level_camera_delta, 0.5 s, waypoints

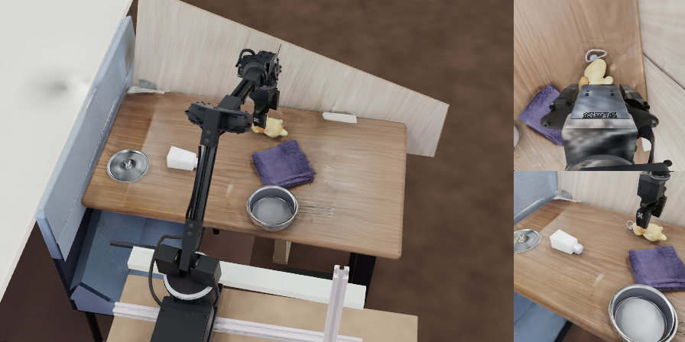R 20 1125 1078, 1 100 3, 42 -3 91, 56. Camera 1176, 0 77 63, 100 0 0

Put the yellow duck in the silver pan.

R499532496496499500493
